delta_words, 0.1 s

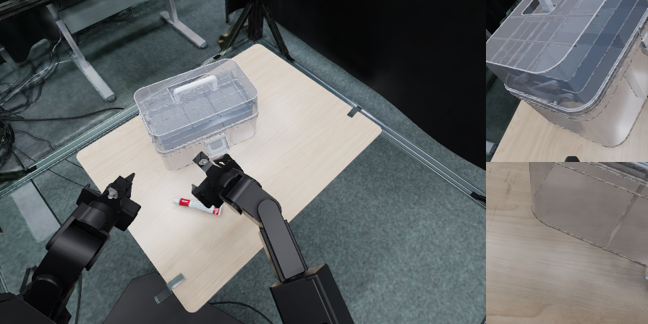R -93 643 336, -58 57 59, 63 -15 76, 81. L -231 519 263, 23 32 92, 79 49 -37, 0. Camera 744, 0 86 50, 100 0 0

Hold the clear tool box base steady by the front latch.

R right 18 down 5 away 10 tipaway 1 cw 6 tipleft 4 open 4 L right 7 down 18 away 28 tipnear 1 tipleft 2
